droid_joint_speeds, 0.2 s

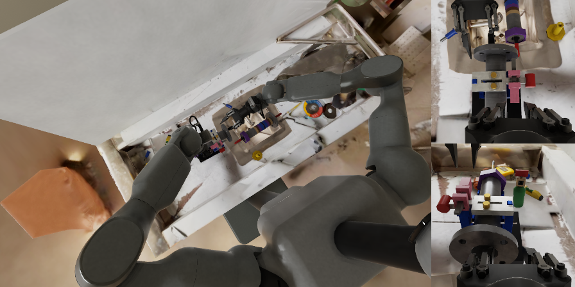R joints 19 46 -88 87 59 3 -30, 471 8 115, 5 77 -63, 100 -4 4, 46. L joints 120 52 -65 -107 -60 23 35, 401 130 203, -2 -29 -96, -100 7 0, 30. Camera 264 182 1069, 16 -9 -98, -52 -85 0

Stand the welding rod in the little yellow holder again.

[0.14, -0.21, -0.01, 0.12, -0.02, -0.01, -0.15, 0.49, -0.10, 0.05, 0.06, -0.14, 0.46, -0.32, 0.05, 0.71]
